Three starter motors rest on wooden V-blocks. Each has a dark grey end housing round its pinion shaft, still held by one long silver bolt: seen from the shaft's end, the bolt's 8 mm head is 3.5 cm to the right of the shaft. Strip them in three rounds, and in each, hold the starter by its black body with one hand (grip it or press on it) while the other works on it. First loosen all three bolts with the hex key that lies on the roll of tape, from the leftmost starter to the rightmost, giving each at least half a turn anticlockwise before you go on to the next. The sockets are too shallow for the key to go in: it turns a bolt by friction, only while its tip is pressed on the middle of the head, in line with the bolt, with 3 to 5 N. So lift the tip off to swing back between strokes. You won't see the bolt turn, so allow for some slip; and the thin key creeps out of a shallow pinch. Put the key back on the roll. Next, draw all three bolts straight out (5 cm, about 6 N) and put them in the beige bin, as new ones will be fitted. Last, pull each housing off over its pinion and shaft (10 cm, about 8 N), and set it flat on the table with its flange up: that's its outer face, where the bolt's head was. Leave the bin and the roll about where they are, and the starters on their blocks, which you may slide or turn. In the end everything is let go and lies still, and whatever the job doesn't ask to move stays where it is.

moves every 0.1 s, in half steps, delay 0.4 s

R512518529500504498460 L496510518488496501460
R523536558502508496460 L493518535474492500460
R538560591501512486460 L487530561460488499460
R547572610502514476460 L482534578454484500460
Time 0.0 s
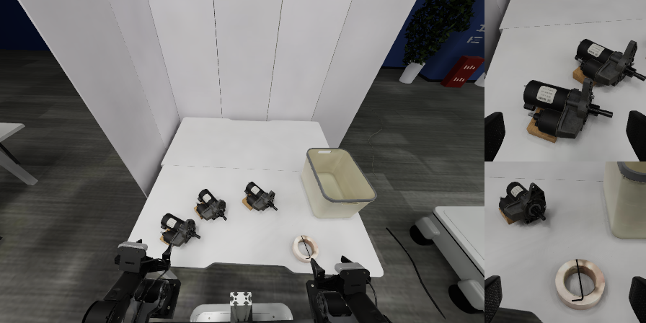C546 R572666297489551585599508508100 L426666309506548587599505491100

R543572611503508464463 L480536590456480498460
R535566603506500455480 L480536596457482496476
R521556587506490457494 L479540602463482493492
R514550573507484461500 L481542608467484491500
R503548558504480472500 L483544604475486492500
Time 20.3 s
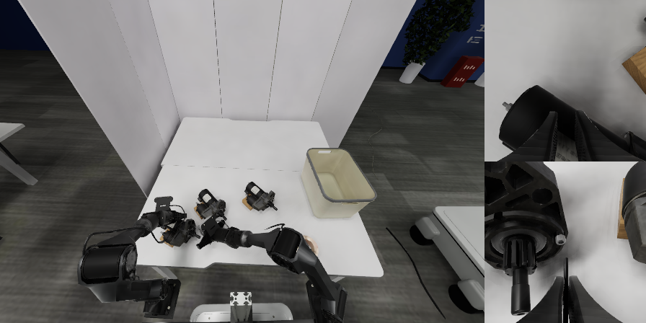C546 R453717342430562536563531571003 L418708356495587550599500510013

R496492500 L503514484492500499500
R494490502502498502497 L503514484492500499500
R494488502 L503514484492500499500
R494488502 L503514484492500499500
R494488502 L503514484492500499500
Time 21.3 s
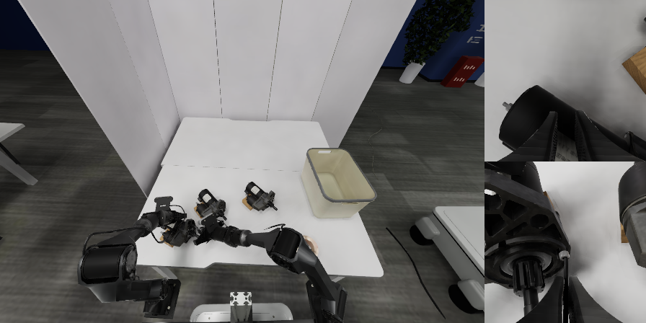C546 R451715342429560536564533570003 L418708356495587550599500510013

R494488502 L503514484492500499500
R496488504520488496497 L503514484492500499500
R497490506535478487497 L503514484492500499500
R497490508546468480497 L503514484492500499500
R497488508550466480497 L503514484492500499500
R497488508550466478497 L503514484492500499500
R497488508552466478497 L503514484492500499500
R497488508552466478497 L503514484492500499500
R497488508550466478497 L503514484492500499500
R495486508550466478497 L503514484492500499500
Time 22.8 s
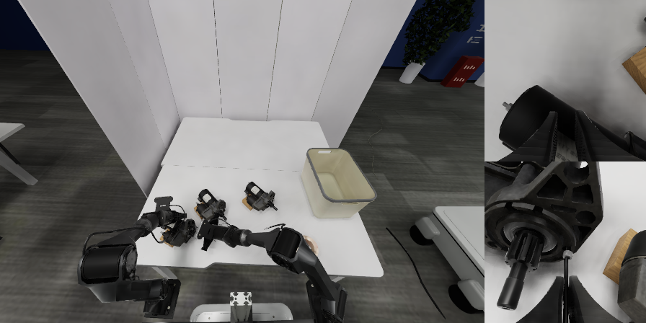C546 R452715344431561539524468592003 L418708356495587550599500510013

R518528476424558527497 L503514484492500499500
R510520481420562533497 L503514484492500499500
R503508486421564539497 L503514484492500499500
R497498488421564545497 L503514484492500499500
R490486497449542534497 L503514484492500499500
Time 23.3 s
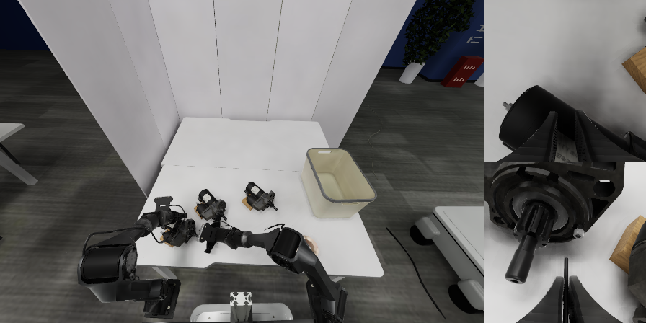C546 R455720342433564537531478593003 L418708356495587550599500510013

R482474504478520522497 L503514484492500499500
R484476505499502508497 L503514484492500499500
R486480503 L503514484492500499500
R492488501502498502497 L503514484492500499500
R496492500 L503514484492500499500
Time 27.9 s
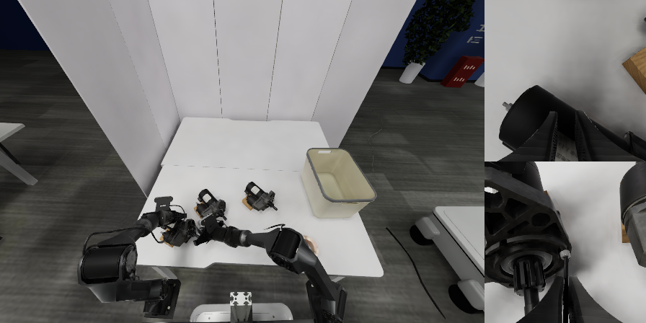C546 R451715342429560536563533570003 L418708356495587550599500510013

R496490502 L503514484492500499500
R494490501 L503514484492500499500
R494490502 L503514484492500499500
R496490504518490496497 L503514484492500499500
R499490506533480487497 L503514484492500499500
R499492506544470480497 L503514484492500499500
R499490506548468480497 L503514484492500499500
R499490508548466478497 L503514484492500499500
R499490508550466478497 L503514484492500499500
R499490508550466478497 L503514484492500499500
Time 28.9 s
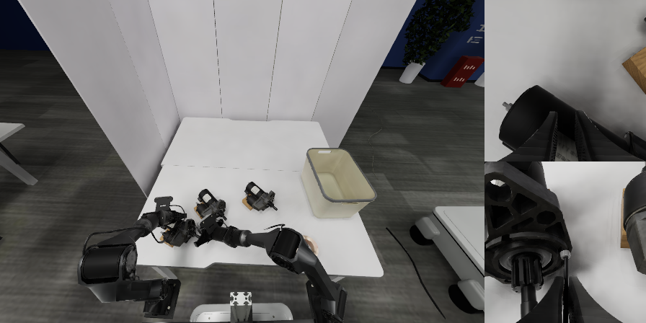C546 R451716343429560537558519579003 L418708356495587550599500510013

R497488508550468478497 L503514484492500499500
R497488510550468478497 L503514484492500499500
R497488508550466476497 L503514484492500499500
R516516495530476477497 L503514484492500499500
R535546481510488479497 L503514484492500499500
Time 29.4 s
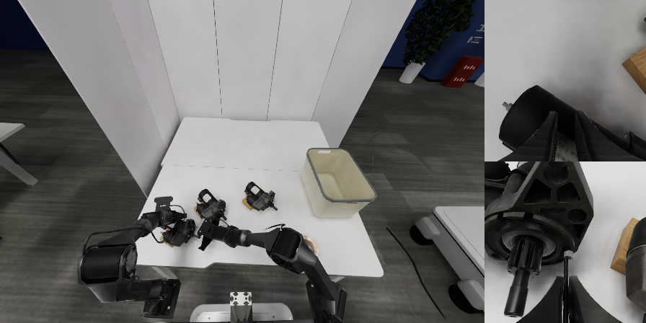C546 R452716344431561538535482592003 L418708356495587550599500510013

R536552473470518499497 L503514484492500499500
R534552469439540511497 L503514484492500499500
R522536474420558525497 L503514484492500499500
R516528479418562531497 L503514484492500499500
R509516483419564537497 L503514484492500499500
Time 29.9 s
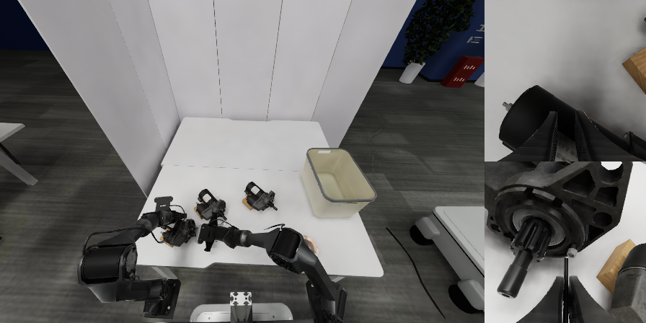C546 R454718343432562539518463591003 L418708356495587550599500510013

R503506488419566543497 L503514484492500499500
R496494496447544533497 L503514484492500499500
R488482503476522520497 L503514484492500499500
R490484503495504506497 L503514484492500499500
R492488501 L503514484492500499500
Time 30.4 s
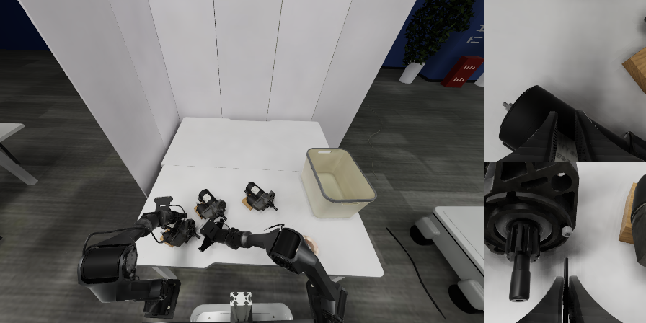C546 R454719341431563536559520578003 L418708356495587550599500510013

R498496500500500500497 L503514484492500499500
R498496500 L503514484492500499500
R498494500 L503514484492500499500
R496492502502500500497 L503514484492500499500
R496492502 L503514484492500499500
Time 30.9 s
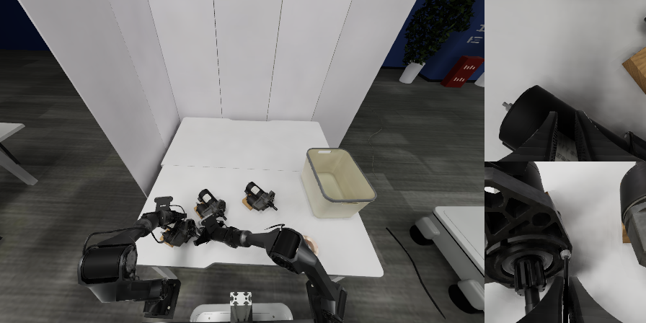C546 R451715342428559536563534570003 L418708356495587550599500510013

R496492500 L503514484492500499500
R496492500 L503514484492500499500
R496492502 L503514484492500499500
R496492502 L503514484492500499500
R496492500 L503514484492500499500
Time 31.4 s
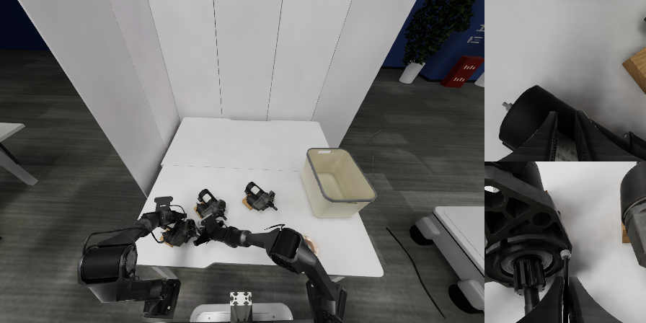C546 R451715342429560536563532570003 L418708356495587550599500510013

R496492502 L501514484492500499500
R496492500 L503514484492500499500
R498492504516490495497 L503514484492500499500
R499492506531480487497 L503514484492500499500
R501492506542472480497 L503514484492500499500
R501492508548468478497 L503514484492500499500
R499492508550466476497 L503514484492500501500
R499492508550466476497 L503514484492500499500
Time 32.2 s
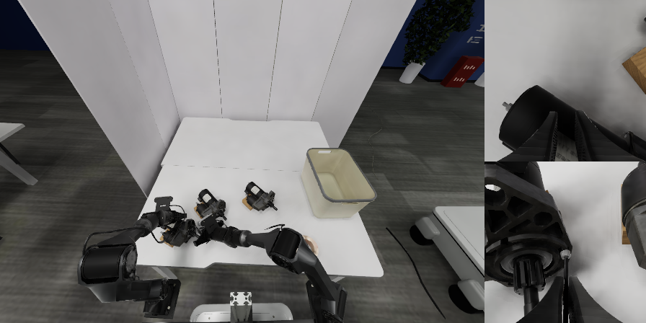C546 R451715342429560537561526575003 L418708356495587550599500510013

R499492508550466476497 L501514484492500499500
R499490508548466476497 L501514484492502501500
R499490508550466476497 L503514484492500499500
R499490508550466476497 L503514484492500499500
R518518494530476477497 L503514484492502499500
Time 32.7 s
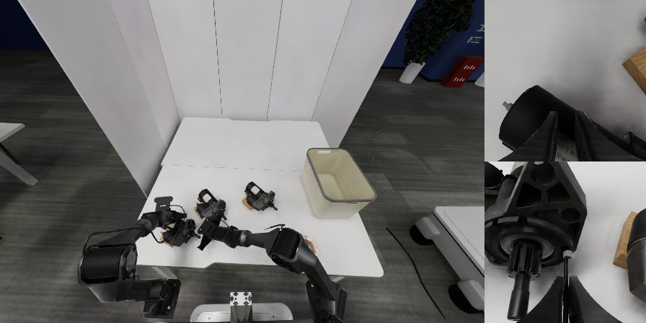C546 R452716343430561538541489591003 L418708356495587550599500511013

R536548479508488479497 L503514484492502499500
R538554473470518497497 L503514484492500499500
R536554469439540509497 L503514484492500499500
R522536474422558525497 L503514484492500499500
R516526479416564531497 L503514484492500501500
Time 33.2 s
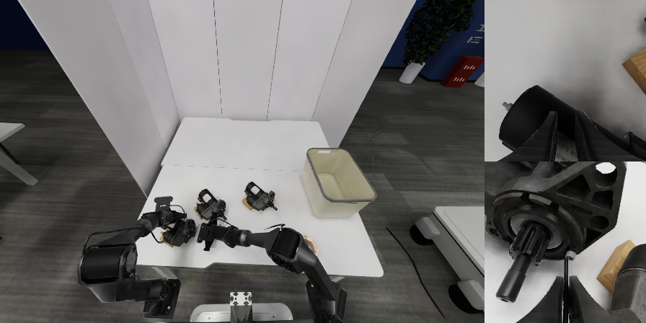C546 R453716344431561540517460590003 L418708356495587550599500510013

R509516483419564537497 L503514484492500501500
R503506486419566543497 L501514484492500499500
R496494494446544531497 L501514484492500499500
R488482503476522520497 L501514484492502499500
R490484503495504506497 L503514484492500499500
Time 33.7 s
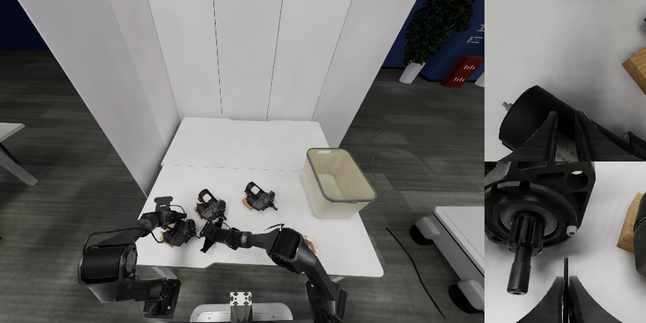C546 R454720341432564536552508585003 L418708356495587550599500511013

R492488501502500502497 L503514484492500499500
R498496498 L503514484492500499500
R500498498500498498497 L503514484492500499500
R498496500500500500497 L501514484492500499500
R496494500 L503514484492500499500
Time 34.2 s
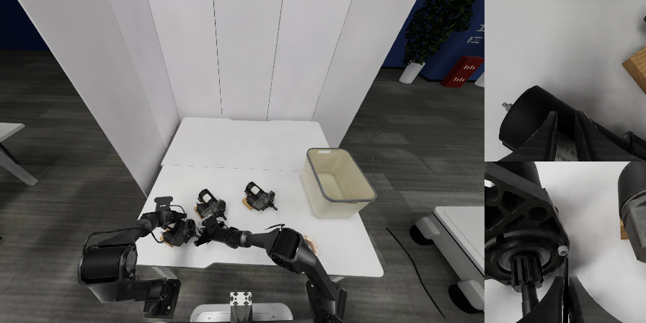C546 R451715342428559537563533570003 L418708356495587550600500510013

R498492502 L503514484492500499500
R498494500 L503514484492500499500
R498494500 L503514484492500499500
R498494500 L503514484492500499500
R498494500 L503514484492500499500
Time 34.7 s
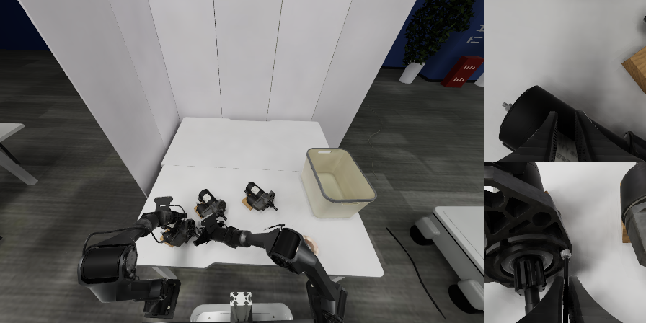C546 R451715342429560536563533570003 L418708356495587550600500510013

R498494500 L503514484492500499500
R498494500 L503514484492500499500
R498494500 L503514484492500499500
R498494502516490495497 L503514484492500499500
R501494506533478485497 L503514484492500499500
R501494506544470478497 L503514484492500499500
R501494506548468476497 L503514484492500499500
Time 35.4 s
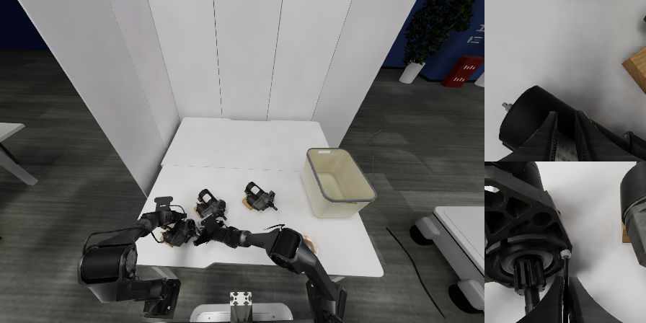C546 R451715342429560537563533570003 L418708356495587550600500510013

R501494506548466476497 L503514484492500499500
R501494506548466476497 L503514484492500499500
R501494506548466476497 L503514484492500499500
R501492508550466474497 L503514484492500499500
R501492508550466474497 L503514484492500499500
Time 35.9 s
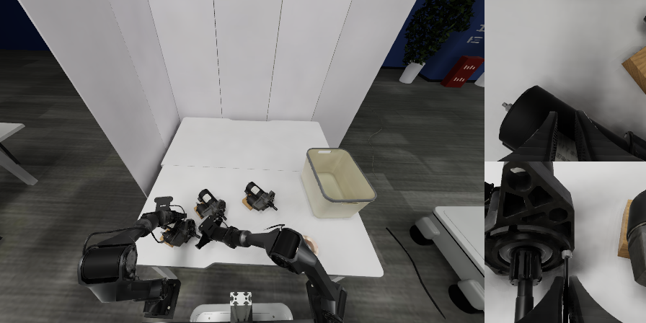C546 R452716343430560538550504586003 L418708356495587550600500510013

R499492508550464474497 L503514484492500499500
R498492504535476483497 L503514484492500499500
R498492502519488492497 L503514484492500499500
R496492502506496499497 L503514484492500499500
R496492500 L503514484492500499500
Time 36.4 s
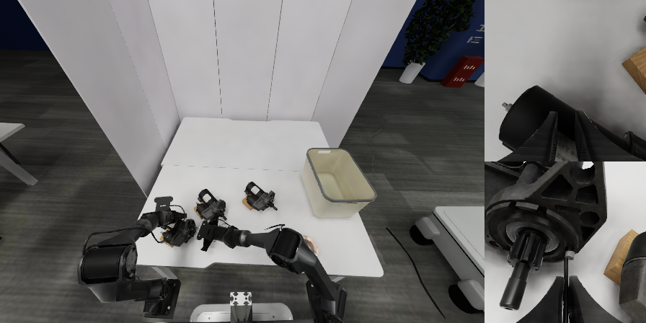C546 R452716344431561540523467591003 L418708356495587550600500510013

R496492500 L503514484492500499500
R496492502 L503514484492500499500
R496494500 L503514484492500499500
R498494500 L503514484492500499500
R498494502 L503514484492500499500
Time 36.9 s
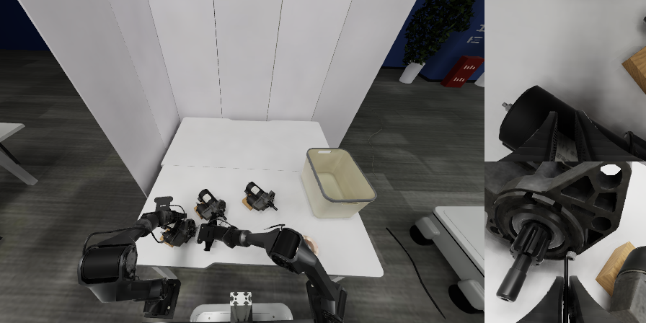C546 R452715344431561540516459590003 L418708356495587550600500510013

R498494500 L503514484492500499500
R523492492496506504497 L509486491492502499500
R551492482489512507497 L516458497492504499500
R573494480473524510497 L544436518492512497500
R587508481457536510497 L570416548498522496500
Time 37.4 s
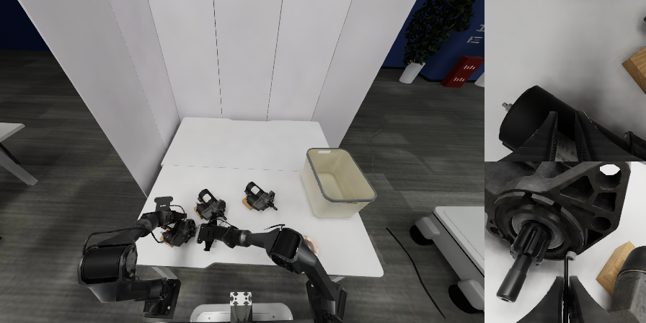C546 R452715344431561540517460590003 L418708356495587550600500510013

R591518482447544511497 L594404586508528495500
R593520486441550513497 L607406603512530495500
R595522490439554515497 L613416601510530497500
R596522492437556515497 L615420599512530497500
R596524496439558515497 L606428587514530501500
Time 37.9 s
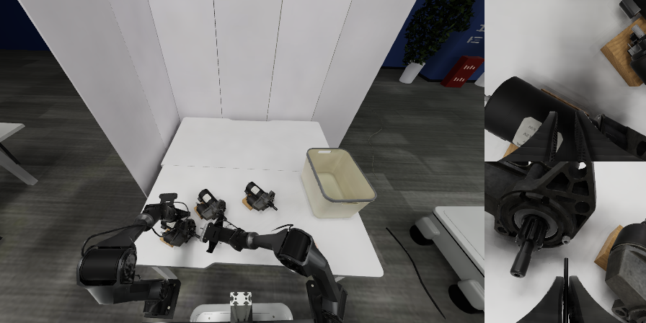C546 R461711341431560541534476591003 L427701357502592540600498500013

R598524500441560515497 L597436580516530505500
R595524510447560517497 L570468562516522505500
R594524518449562518497 L542494551514514503500
R576522544460556521497 L521496536514508501500
R560520565470550523497 L513480533516504499500
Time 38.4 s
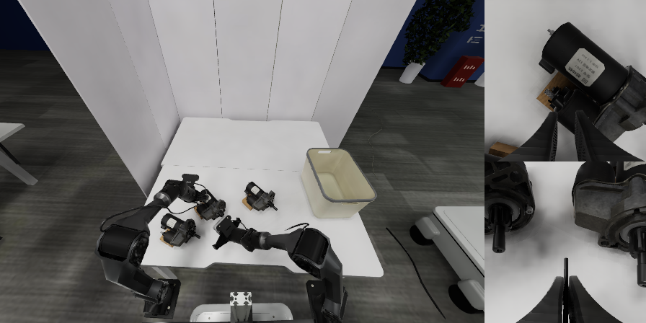C546 R476710341437564544567516573003 L450692374511592538598497479013

R532526568483534515497 L511466529518504498500
R511538563493520509497 L508464527516504499500
R505540536496508500497 L508464525516504499500
R511536511496502496497 L510464525516504499500
R516530497493500493497 L508466523514502497500
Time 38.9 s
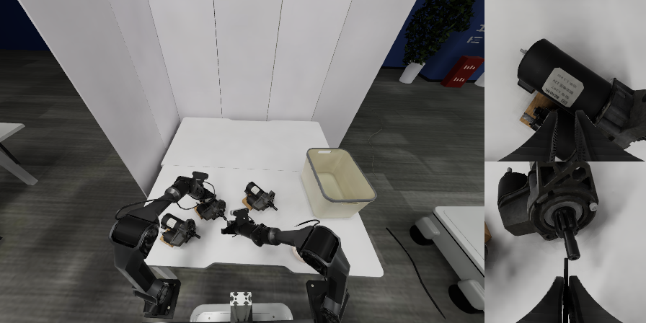C546 R486709352442563552582544537003 L454696377511592537597499475013

R518526494493500493497 L506472518512502497500
R518528494493500493497 L503480510508500499500
R519528492493502493497 L500490504
R517526493493502493497
R513522491493500493497
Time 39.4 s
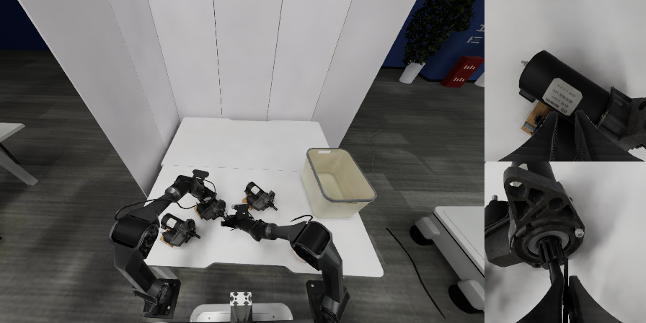C546 R485711357442560554581546536003 L455693379512590542596500473013

R511516493496500494497
R508510497
R504504498
hold
hold
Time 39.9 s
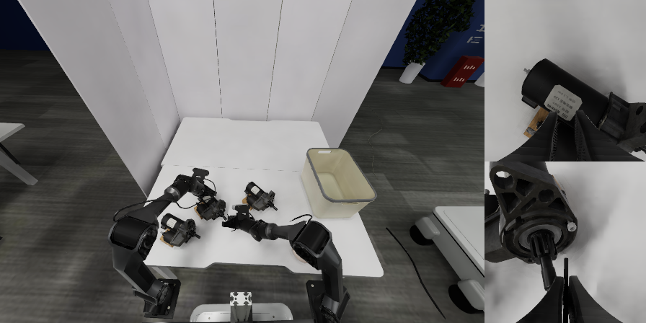C546 R487714357444563553583545534003 L455692380512589543596500473013

hold
R497504506500502502497 L508516521502500498500
R497510512 L518530545503500494500
R495512516500504504497 L511546553502496496500
R494508523501506508497 L496560550500494498500
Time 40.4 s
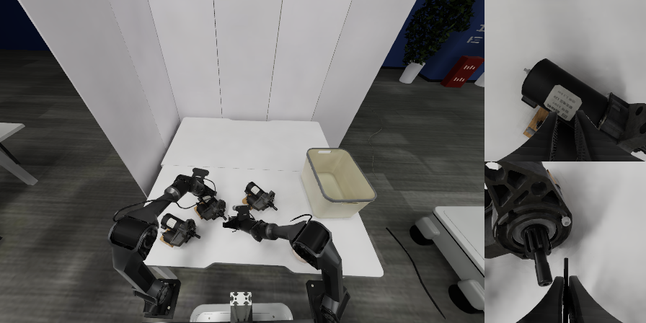C546 R487714356444564553583544534003 L455692380512589544596500473013

R490500523503506508497 L490564527496496500500
R488494521505504508497 L489562507494498501500
R487490517504502506497 L492546497494498501500
R489490517504502506497 L493544493494498501500
R489490517505502508497 L493544493
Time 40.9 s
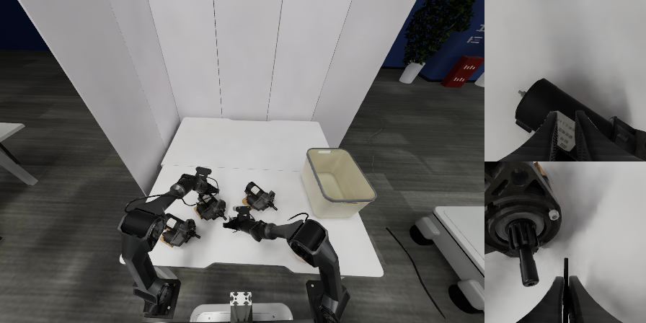C546 R488719358446565553584545531003 L456699388513588546597499474013

R491492515504502506497 L494538495
R491490515504502506497 L494536495
R489490515504502506497 L496534494
R489488515504502506497 L495536492
R491488515504502506497 L493534493
